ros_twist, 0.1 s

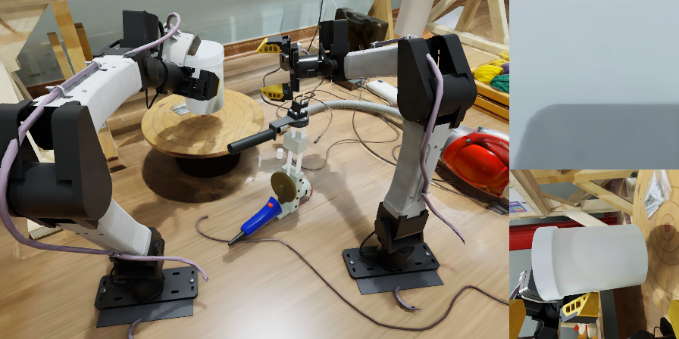R 396 -30 280, 16 98 -11, -7 -10 -99, 93. L 359 138 279, 72 -50 -49, -57 -82 1, 92. Camera -339 86 615, 74 -10 -67, -13 -99 0

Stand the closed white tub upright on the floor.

right_twist: {linear: {x: 0.000, y: 0.000, z: 0.000}, angular: {x: 0.02, y: 0.01, z: 0.04}}
right_gripper: {position: 0.094}
left_twist: {linear: {x: -0.058, y: 0.121, z: 0.033}, angular: {x: -0.02, y: -0.09, z: 0.37}}
left_gripper: {position: 0.082}
